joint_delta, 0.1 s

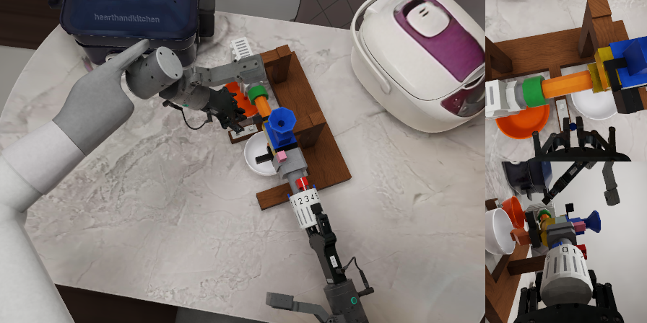R joints 10 68 -76 -134 -35 40 -39, 336 -85 181, 89 45 6, 0 -13 99, 57. L joints -90 38 94 -76 -55 40 -47, 535 93 163, 19 -55 -82, -94 -35 2, 8. Camera 178 29 949, 30 5 -95, 16 -99 0

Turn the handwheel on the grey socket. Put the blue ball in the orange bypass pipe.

R468500537499647371425460 L460521483506507449412492
